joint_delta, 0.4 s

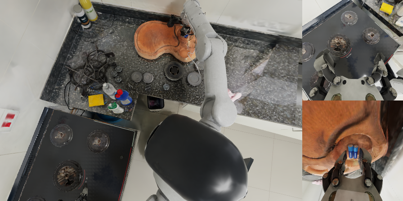R joints -150 40 85 -32 48 -41 56, 388 -711 47, 1 -12 -99, 9 -99 12, 37. L joints 105 -53 -144 -120 11 -31 -78, 354 447 179, 74 -32 -59, -37 -93 4, 120. Camera 197 -8 1010, 11 -17 -98, -83 -56 0

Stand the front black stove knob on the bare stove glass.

R544501490489498497528510
